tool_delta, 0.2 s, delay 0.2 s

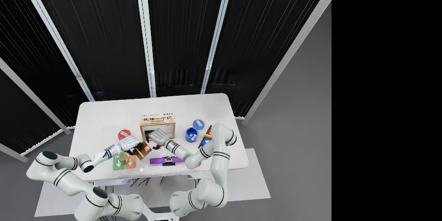R -102 1046 450, -56 79 -26, -68 -26 69, 35, tips -17 94 113, -33 125 135, -29 87 77, -41 86 60, -60 81 54. L -175 1071 416, 55 74 -37, 70 -18 69, 7, tips 14 97 103, 40 106 133, 36 84 80, 49 85 63, 64 81 53. Camera 1233, -1 83 55, 100 1 0

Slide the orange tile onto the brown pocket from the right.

R497500498500499500505t500501499i500500500l500500500 L500500500500500500493t500500501i500500500l500500500
